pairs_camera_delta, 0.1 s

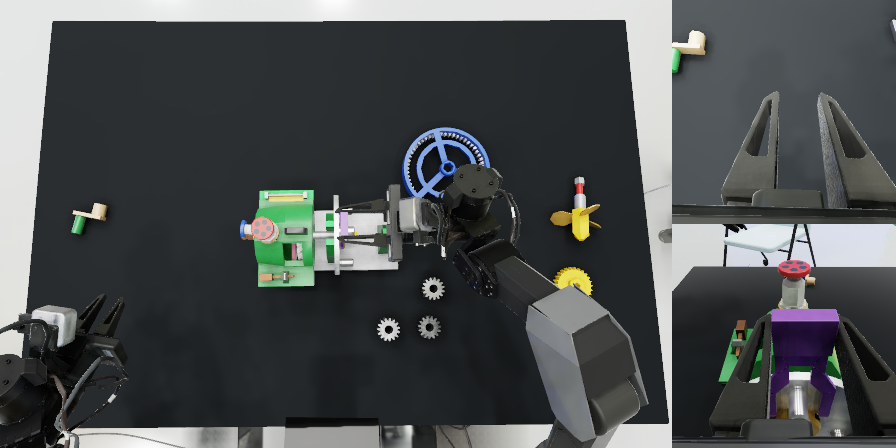R 11 1 639, -100 2 0, -2 -99 13, 34. L -335 118 654, 13 -69 71, 99 15 -3, 21. Camera 853, 0 -14 -99

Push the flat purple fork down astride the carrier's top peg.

R: position x=-1 y=+1 z=+3 rotation rx=-0.3 ry=+0.3 rz=+0.2 grip=-34 | L: position x=+0 y=+0 z=+0 grip=+1
